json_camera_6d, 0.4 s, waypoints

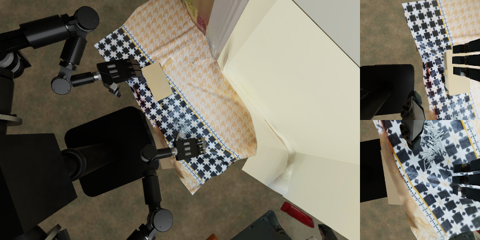R 16 123 1150, -42 7 91, -79 -53 -32, 114, tips -112 -41 144, -160 -170 123, -135 -193 125, -109 -214 123. L -304 -178 1047, -31 26 91, 43 -82 38, 114, tips -113 42 144, -161 173 125, -135 195 125, -108 213 118. Camera 1200, 0 -4 -100
{"right": {"position": [0.016, 0.123, 1.150], "rotation": [-0.457, 0.845, -0.276, -0.785, -0.530, -0.321], "gripper": 0.114, "thumb": [-0.112, -0.041, 0.144], "index": [-0.160, -0.170, 0.123], "middle": [-0.135, -0.193, 0.125], "ring": [-0.109, -0.214, 0.123]}, "left": {"position": [-0.304, -0.178, 1.047], "rotation": [-0.848, -0.511, -0.143, 0.428, -0.818, 0.383], "gripper": 0.114, "thumb": [-0.113, 0.042, 0.144], "index": [-0.161, 0.173, 0.125], "middle": [-0.135, 0.195, 0.125], "ring": [-0.108, 0.213, 0.118]}}

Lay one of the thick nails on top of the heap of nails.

{"right": {"position": [0.016, 0.148, 1.150], "rotation": [-0.378, 0.884, -0.276, -0.828, -0.456, -0.326], "gripper": 0.114, "thumb": [-0.113, -0.041, 0.144], "index": [-0.160, -0.170, 0.123], "middle": [-0.135, -0.193, 0.125], "ring": [-0.109, -0.214, 0.123]}, "left": {"position": [-0.303, -0.177, 1.046], "rotation": [-0.845, -0.513, -0.148, 0.429, -0.817, 0.384], "gripper": 0.114, "thumb": [-0.113, 0.042, 0.144], "index": [-0.161, 0.173, 0.125], "middle": [-0.135, 0.195, 0.125], "ring": [-0.108, 0.213, 0.117]}}
